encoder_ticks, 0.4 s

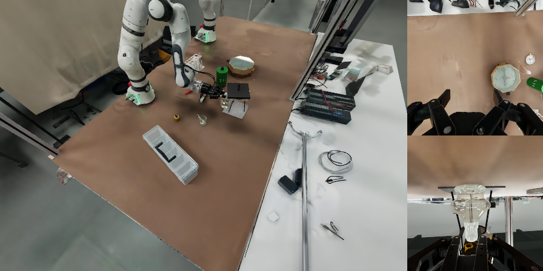R joints 40 29 -7 -146 -151 100 1, 550 -305 98, 99 10 -8, -10 99 0, 28. L joints -8 6 -5 -88 -1 96 -7, 587 395 444, 3 -5 -100, -7 -100 5, 88. Camera 852 -1125 857, -29 49 -82, 88 48 -2
2500,2380,1971,388,333,3183,2057,28,1960,2115,1991,1042,2032,3146,1964,88

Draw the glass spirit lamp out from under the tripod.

2533,2361,2001,303,392,3116,2076,0,1960,2115,1991,1042,2032,3146,1964,88
